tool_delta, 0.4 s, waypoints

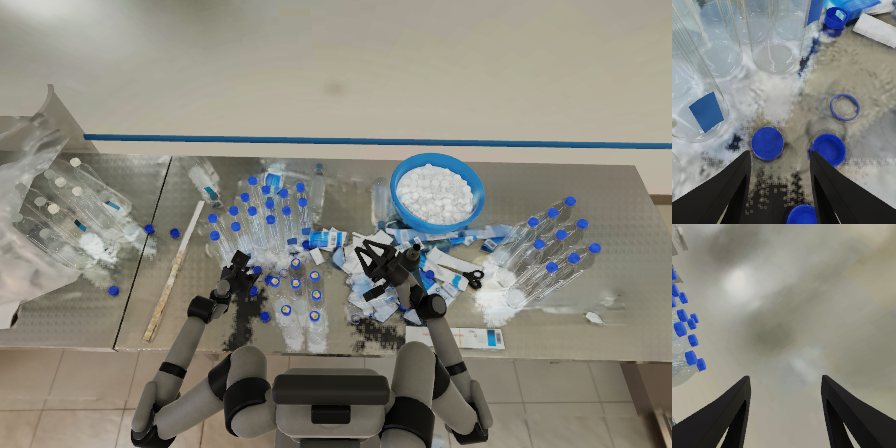R 86 919 476, -77 -34 54, 38 -92 -5, 46. L -250 1174 512, 43 62 65, 85 -3 -53, 39. Camera 1229, 1 86 51, 100 -2 0

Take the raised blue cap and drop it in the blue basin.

R500500500500500500499 L482492503507498499501
